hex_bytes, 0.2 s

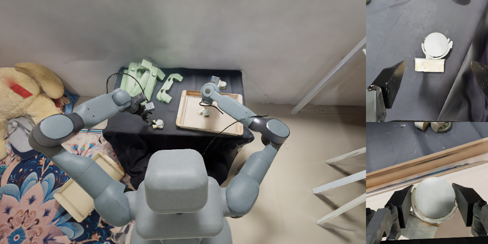R 194 1042 758, 21 83 52, 93 0 -37, 48. L -181 1039 587, 40 91 15, 36 0 -93, 77. Camera 1525, 0 88 48, 100 0 0

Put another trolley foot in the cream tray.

7379017808228087D9AE480080080080080080040B
